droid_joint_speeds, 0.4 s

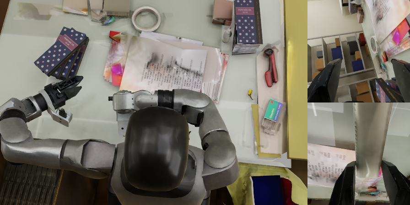R joints -76 5 74 13 -47 -4 87, 215 114 86, 31 5 -95, -16 99 0, 30. L joints -5 92 -35 24 53 -47 61, 236 250 154, 65 -72 -25, -10 25 -96, 62. Camera -145 -7 1166, 32 4 -95, 11 -99 0

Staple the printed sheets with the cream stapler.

[0.00, 0.17, 0.26, 0.29, 0.04, 0.26, -0.21, 1.00, 0.01, 0.00, 0.01, 0.00, 0.00, 0.00, 0.00, 0.23]
